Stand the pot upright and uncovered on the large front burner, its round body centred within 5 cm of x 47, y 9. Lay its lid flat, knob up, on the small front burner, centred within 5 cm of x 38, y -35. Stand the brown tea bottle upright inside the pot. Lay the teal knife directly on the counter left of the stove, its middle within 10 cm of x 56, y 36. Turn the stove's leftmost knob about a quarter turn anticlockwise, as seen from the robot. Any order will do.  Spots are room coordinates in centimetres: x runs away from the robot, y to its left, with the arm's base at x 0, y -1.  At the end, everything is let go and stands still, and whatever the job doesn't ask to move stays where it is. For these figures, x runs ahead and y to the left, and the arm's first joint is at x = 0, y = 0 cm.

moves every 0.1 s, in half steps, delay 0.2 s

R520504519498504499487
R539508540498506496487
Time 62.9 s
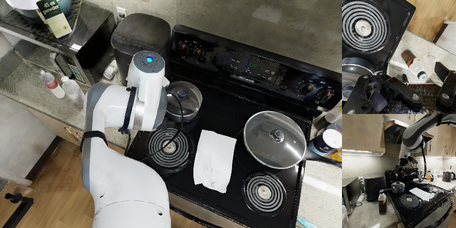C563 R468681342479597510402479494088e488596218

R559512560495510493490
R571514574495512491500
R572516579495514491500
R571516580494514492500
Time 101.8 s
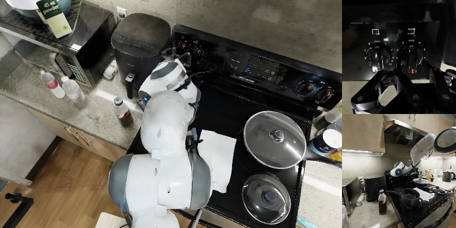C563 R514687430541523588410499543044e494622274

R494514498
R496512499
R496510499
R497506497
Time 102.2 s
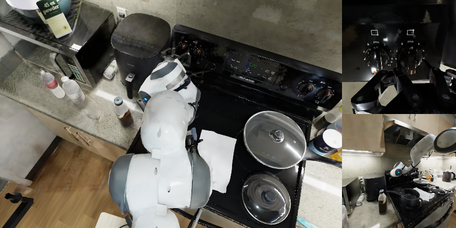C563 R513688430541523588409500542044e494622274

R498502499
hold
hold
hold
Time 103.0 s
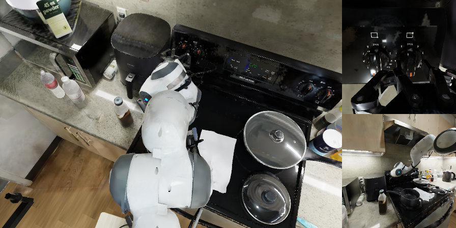C563 R513689430540524588409500541044e494622274

R506510502
R506510502500500500460
R503508503500500500460
R502506504500500500460
R500502503502500501469
R500502503502500501478
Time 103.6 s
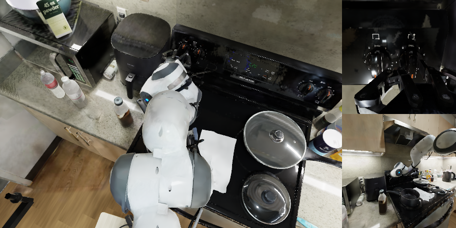C563 R513690430540524588409501541027e494623274

R502502501502500501484
R502502501502500501484
R502502501502500501484
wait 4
R502502501493496484490
R502502501486490467490
R502502501472484437490
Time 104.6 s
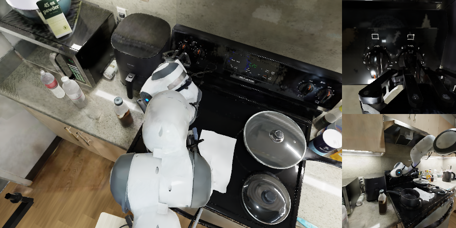C563 R513690430540524589409503540017e494623274

R502502501463478417490
R502502501455474400490
R502502501453472393490
R502502501453472391490
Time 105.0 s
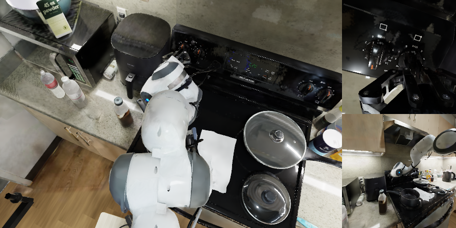C563 R513690430539524589411535529017e494623275

R502502501453472391490
R502502501456474396490
R502502501458476403490
R502502501464480415490
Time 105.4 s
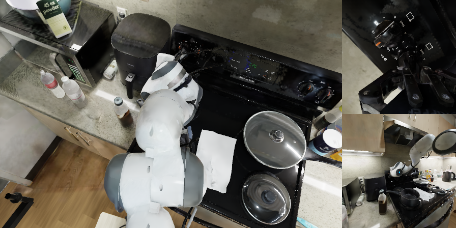C563 R513690430538525589442581503017e491623275

R502502501468484426490
R502502501480490452490
R502502501489496473490
R502502501495500488490
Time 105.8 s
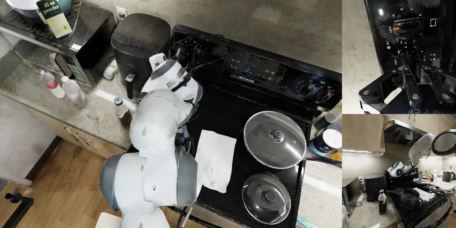C563 R513690430538524589485597480017e488623275

R502502501498502493490
hold
hold
hold
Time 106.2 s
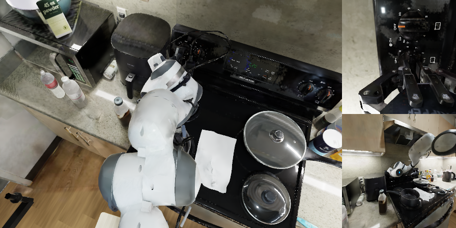C563 R513690430538524589491597478017e488624275

hold
hold
hold
hold
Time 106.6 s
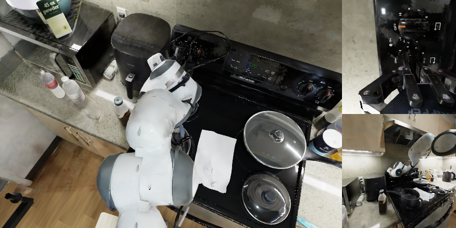C563 R513690430539524589491597478017e487624275

hold
R500502503502500501521
R500502503502500501521
R500502503502500501521
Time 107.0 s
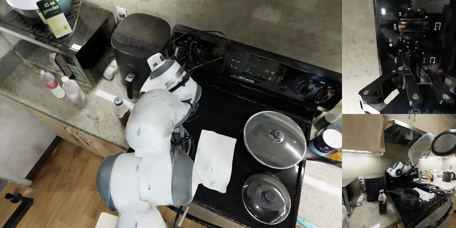C563 R513690430540524589491597478017e486624276

R502498501502500501512
R503492500
R501490498
R503490497
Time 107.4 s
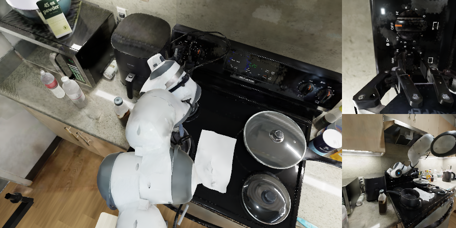C563 R513691431539524589491597477037e486625276

R503494497
R501496496
R501496496
R498496496
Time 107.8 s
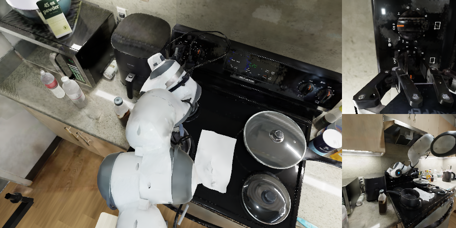C563 R514690431540524589490597478037e486625276

R498496496
R491492480
R484490463
R474486437496504502500
R468484416491508505500
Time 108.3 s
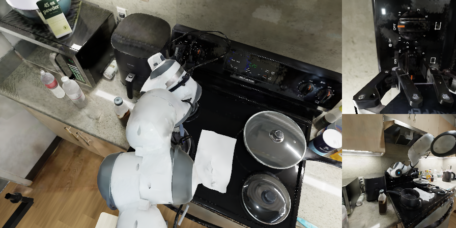C563 R513690431539524589490597478037e486623275

R461480400484514507500
R460480391475518508500
R461482387472520508500
R465484385470522508500
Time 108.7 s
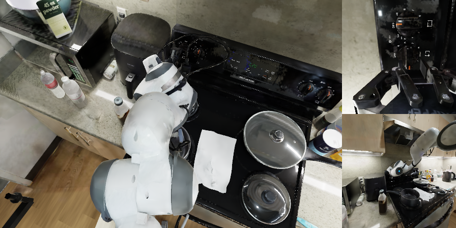C563 R507687422542530586484595474037e485617268

R461488387470522508500
R455492392468522510500
R443496400466520513500
R435498407463518516500
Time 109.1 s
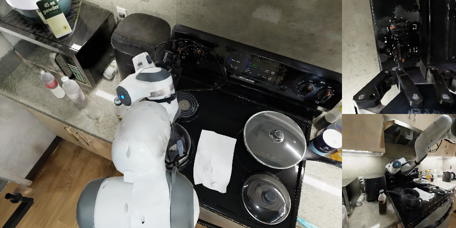C563 R502684410547542577476591466037e484610259

R430500416461514522538
R426500423460510526538
R423502430459508531535
R420502436460508532526
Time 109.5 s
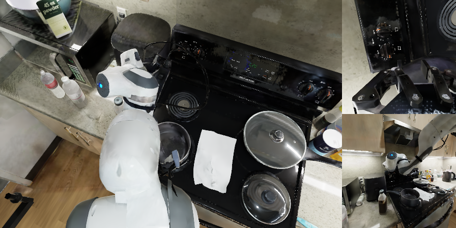C563 R492683399549559564462581454044e484605251

R417500444459508534517
R415498452459508534509
R413496461461506535500
R412498465461506535500
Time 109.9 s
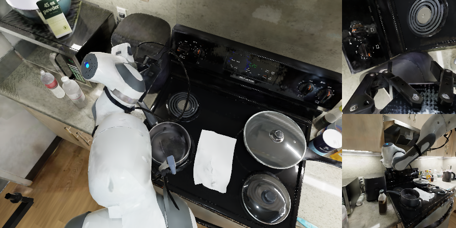C563 R479683389540578548446562443075e483603247

R411500470462506536500
R408502476462506536500
R409508481462506536500
R409512484461506538500
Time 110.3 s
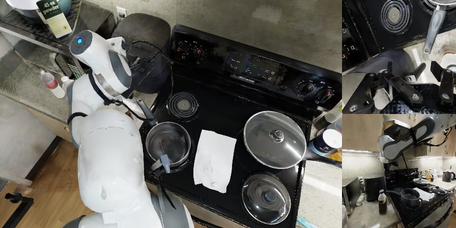C563 R465682379525593527433536436075e481604248

R409522487461506538500
R410530490462506539500
R436526502474504528500
R450538507483500517500
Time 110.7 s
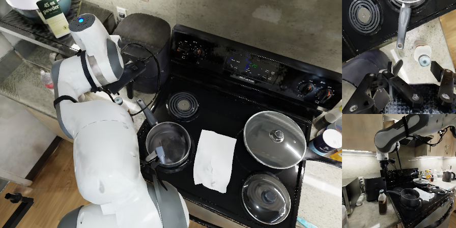C563 R452683373508599507425511435075e480607253

R457542508491498511500
R458546504495498506500
R466534506498498506500
R477532509
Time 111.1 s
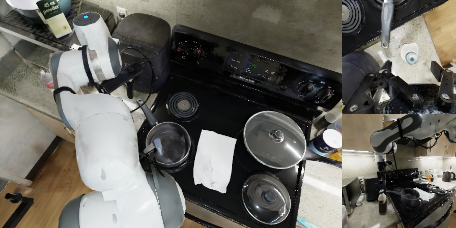C563 R446689372503600500424502435075e479609257

R483532512501502506500
R485534511503502505500
R486536514503502505500
R484534513503502505500
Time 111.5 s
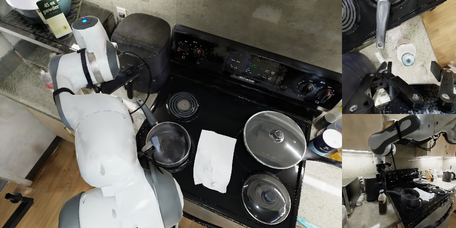C563 R444691371503600499424501434075e478610258

R484532513503502505500
R484530513503502505500
R486530514505502507500
R486524514505502507500
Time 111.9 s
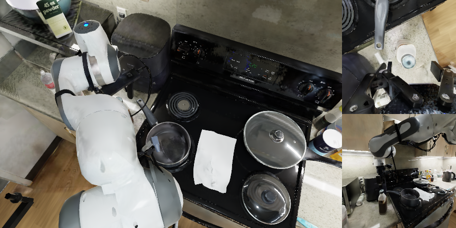C563 R444695371503600498424501434075e478610259

R487518513503502505500
R487514513503502505500
R486512514503502505500
R486512514503502505500
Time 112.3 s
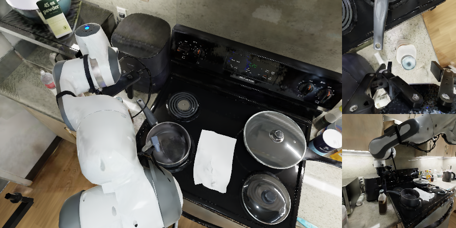C563 R444697371503600498424501434075e478611259

R486512514503502505500
R490510512
R494508508
R498504506
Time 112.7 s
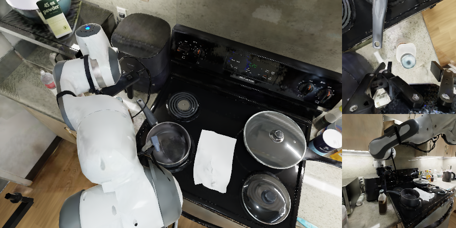C563 R443698372501600499424500435075e478611259

hold
hold
hold
hold
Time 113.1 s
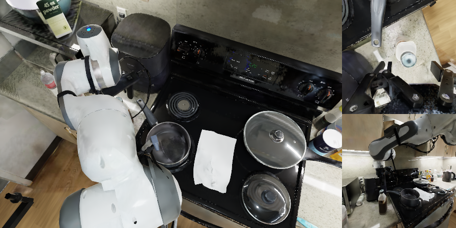C563 R442699373500600500424500435075e477611260

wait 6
R499514502
R497534503
R497550503
R497566503
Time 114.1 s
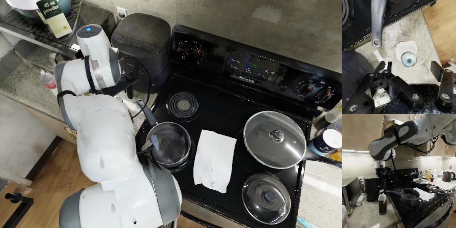C563 R442699373500600500424500435075e477612260

R499564502
R500556500
R501542498
R501530498
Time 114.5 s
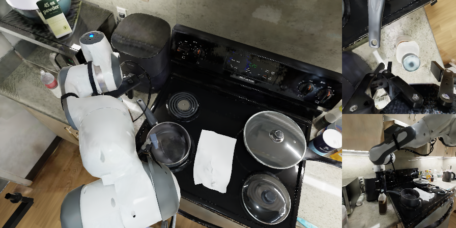C563 R442706374500600500424500435075e477613262

R503522497
R503516497
R503514497500500500460
R503512497500500500460
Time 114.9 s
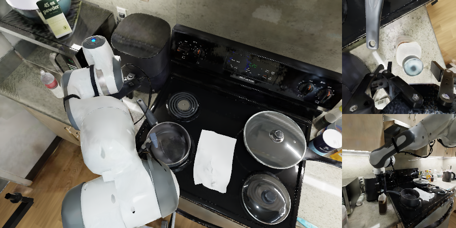C563 R442710374500600500424500435075e476614263

R503510497500500500460
R503510497500500500460
R500510497500500500460
R500508497500500500460
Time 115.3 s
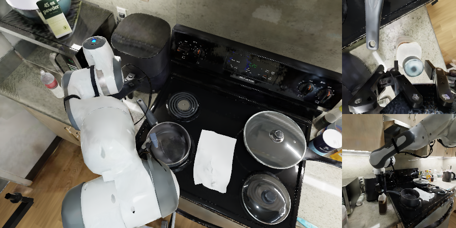C563 R442711374500600500424500435044e476614263

R501506498500500500463
R501506498500500500463
R503506497500500500463
R503506497
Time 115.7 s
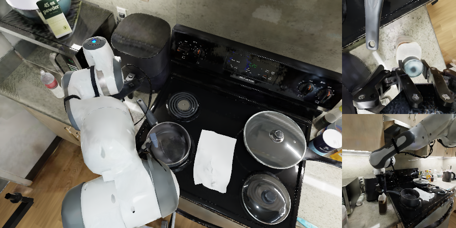C563 R442711374500600500424500435038e476614263

R503506497
R501506496
R501506496
R501496496
R501486496
R502456494
R502424494
R505394488
R508368481
R513354469
R516352462
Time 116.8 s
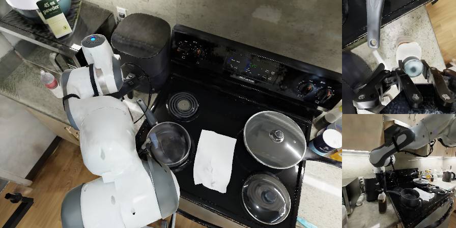C563 R442707374500600500424500435038e477613262

R519358459
R521362455
R518394466
R513426475
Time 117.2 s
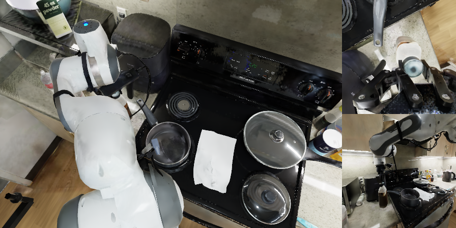C563 R443691371500600501424501435038e478609257

R508452484
R507466488
R506468489
R506468489
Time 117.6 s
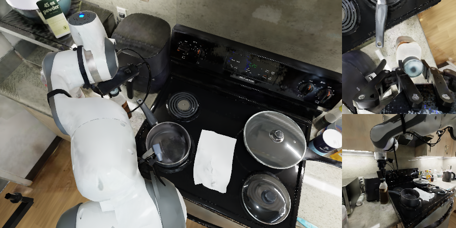C563 R444683368501600501424501435038e479607253

R506468492
R504472495
R501482496
R500492497
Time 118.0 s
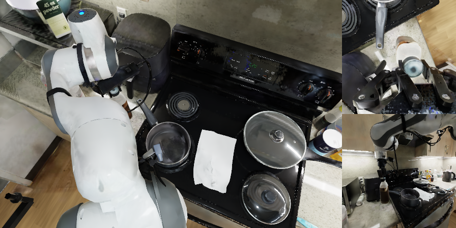C563 R445681367501600500423500436038e479607253

hold
R497506500
R499506502
R500506500
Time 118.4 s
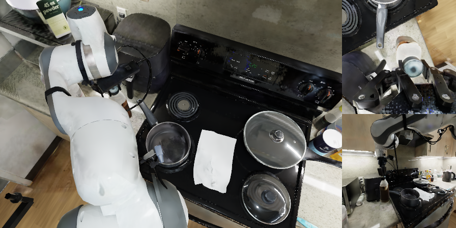C563 R445678367500600500424500435038e480606252

R502506501
R502506501
R502506501
R499504502
R499504502
R497502503
hold
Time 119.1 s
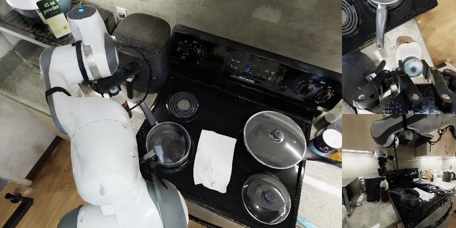C563 R445679367500600500424500435038e480606252

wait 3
R516478493502504501490
R533458483502508501490
R550442468502514501490
R561430455500516500490
R571434440498518499490
R573442431498520499490
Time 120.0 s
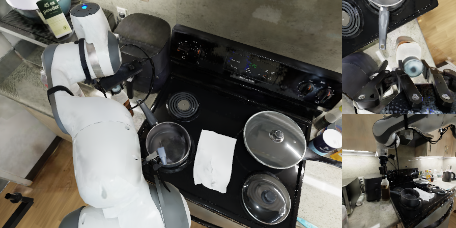C563 R449675367500600501422500437038e481605250

R577458426498520499490
R580468423497520500490
R581482422497520500490
R581488422497520500490
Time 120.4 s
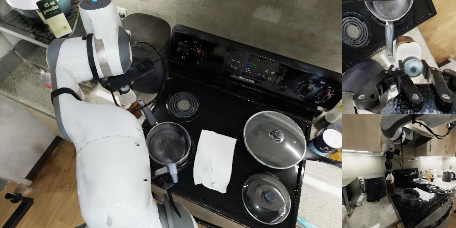C563 R459667361500600501418501443038e484602243

R581494422499520502490
R580496423500520500490
R578498425502520501490
R577500426502520501490
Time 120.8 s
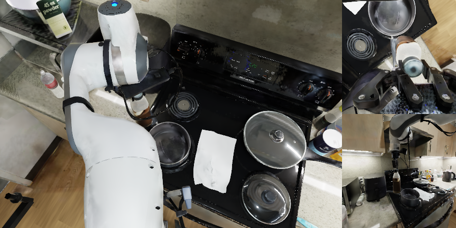C563 R473666351501600499413500450038e488598233

R576508431503520500490
R575516435504520501490
R571530442506520499490
R569542445506518499490
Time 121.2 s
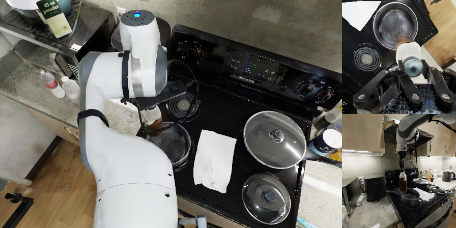C563 R483666343500600498410499457038e490597225

R558558452504514498490
R550570459505510497490
R537576468505506497490
R526572478505502497490
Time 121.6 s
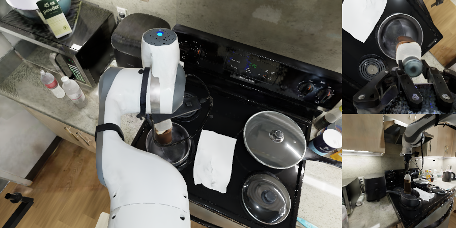C563 R493673337499600498407498463038e492596219

R520558483505500497490
R515546489505500497490
R514534493505500497490
R512528495505498497490
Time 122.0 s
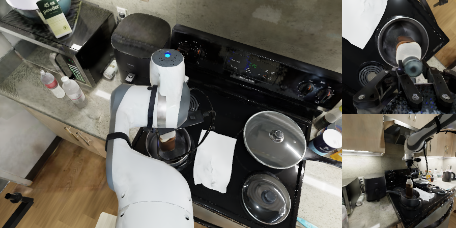C563 R496686334498600498406498465038e492596217

R513522497505498497490
R513520497504498495490
R513516500
R513514500
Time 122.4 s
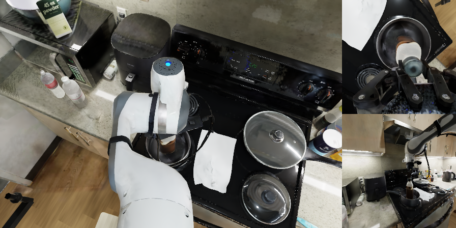C563 R496690333498600498406498465038e492596217

R513514503
R513516503
R513512503
R512508505
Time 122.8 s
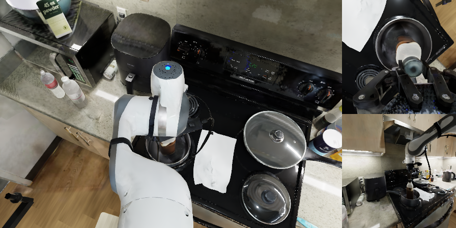C563 R496692332499600498406498465038e492596217

R513504506
R513500506
R513500506
R513500506
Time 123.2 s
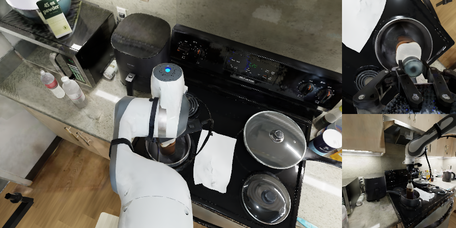C563 R496694332499600498406498465038e492596217

R510500503
R506500502
hold
hold
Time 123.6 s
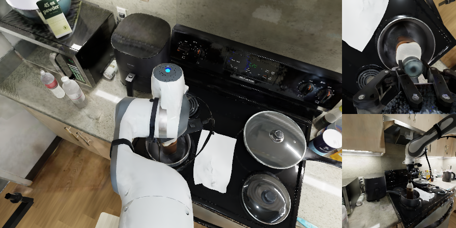C563 R497694333500600500406500465038e492596217

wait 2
R498502499
R498504499
R498504499502500501533
R498504499502500501533
R498502499500500500533
